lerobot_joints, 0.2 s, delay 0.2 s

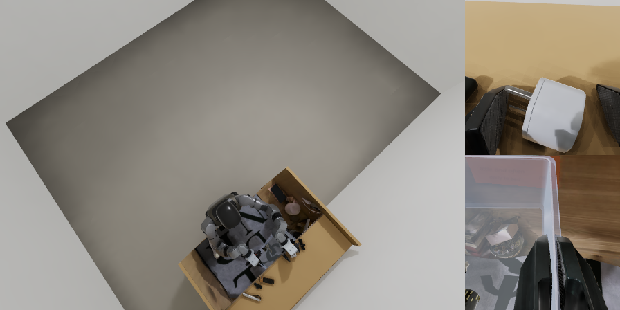R joints -67 -15 11 -16 85 65 -75, 383 -8 293, 93 22 -29, 23 -97 -1, 4. L joints -95 51 -17 22 -98 71 57, 437 173 382, 92 3 -39, 4 -100 3, 71. Camera 28 34 1730, -21 15 -97, 59 80 0
{"right_j1.pos": -66.5, "right_j2.pos": -14.6, "right_j3.pos": 11.2, "right_j4.pos": -15.8, "right_j5.pos": 85.1, "right_j6.pos": 65.4, "right_j7.pos": -74.9, "right_grip.pos": 5, "left_j1.pos": -95.3, "left_j2.pos": 51.3, "left_j3.pos": -17.2, "left_j4.pos": 22.4, "left_j5.pos": -98.3, "left_j6.pos": 70.8, "left_j7.pos": 56.8, "left_grip.pos": 86}

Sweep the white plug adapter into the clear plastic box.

{"right_j1.pos": -66.9, "right_j2.pos": -14.2, "right_j3.pos": 11.4, "right_j4.pos": -16.0, "right_j5.pos": 84.9, "right_j6.pos": 65.3, "right_j7.pos": -75.3, "right_grip.pos": 0, "left_j1.pos": -96.3, "left_j2.pos": 53.9, "left_j3.pos": -16.5, "left_j4.pos": 22.0, "left_j5.pos": -98.2, "left_j6.pos": 76.5, "left_j7.pos": 46.2, "left_grip.pos": 86}
